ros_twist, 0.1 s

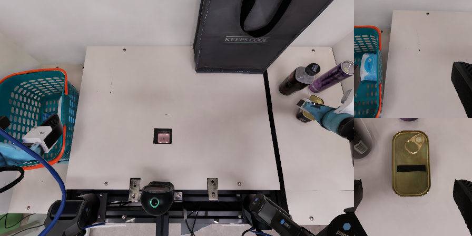R 305 -503 248, 47 -29 -83, -54 -84 -1, 94. L 215 293 470, 75 0 -66, 2 -100 2, 94. Camera 122 -20 838, 27 0 -96, 0 -100 0

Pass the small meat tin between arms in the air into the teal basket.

right_twist: {linear: {x: 0.034, y: -0.030, z: -0.116}, angular: {x: 0.04, y: 0.11, z: 0.00}}
right_gripper: {position: 0.085}
left_twist: {linear: {x: 0.000, y: 0.000, z: 0.000}, angular: {x: 0.00, y: 0.00, z: 0.00}}
left_gripper: {position: 0.094}
